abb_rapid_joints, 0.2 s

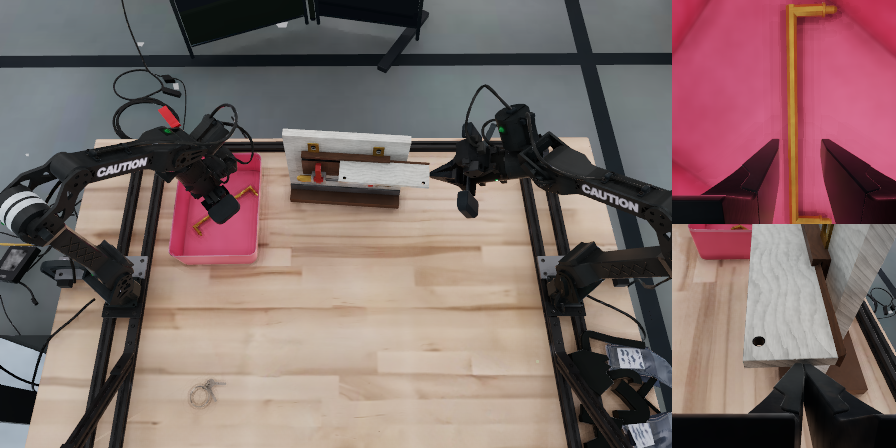R joints -53 69 37 -9 -33 -31, 202 -185 166, 17 82 -54, 99 -15 8, 0. L joints 51 87 49 -42 2 11, 207 278 58, 10 -14 -99, -77 -63 1, 21. Camera -305 10 1041, 41 0 -91, 0 -100 -1
T_ROB_R: MoveAbsJ [-52.8,69.1,37.2,-9.0,-33.1,-30.9], vmax, fine, tool0;
T_ROB_R: g_MoveTo 0.0;
T_ROB_L: MoveAbsJ [51.2,87.4,48.7,-41.9,2.5,10.9], vmax, fine, tool0;
T_ROB_L: g_MoveTo 20.8;

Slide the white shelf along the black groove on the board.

T_ROB_R: MoveAbsJ [-52.0,70.0,37.6,-8.1,-32.9,-30.2], vmax, fine, tool0;
T_ROB_L: g_MoveTo 19.8;
